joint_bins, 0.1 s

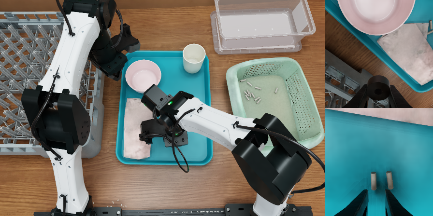R joints 46 108 69 -48 0 -51, 242 -8 32, 3 2 -100, 100 9 3, 17. L joints -10 128 125 -94 7 35, 392 158 158, -13 -11 -99, -70 -70 17, 21. Camera 9 19 868, 36 1 -93, -2 -100 -1

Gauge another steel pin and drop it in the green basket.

128 129 128 129 128 128 46 128 128 128 128 128 128 0
